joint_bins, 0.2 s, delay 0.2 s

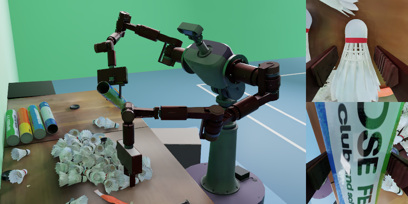R joints 65 41 -21 -99 117 54 -5, 623 -238 220, 25 49 -83, 76 -63 -14, 65. L joints -30 89 -18 -34 -70 91 157, 819 246 24, 0 -1 -100, 13 99 -1, 51. Base. Camera 1463 1357 845, -53 -77 -34, -82 57 0

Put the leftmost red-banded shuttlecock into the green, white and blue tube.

128 128 128 128 128 128 128 162 128 128 128 128 128 128 128 135 128 128 128
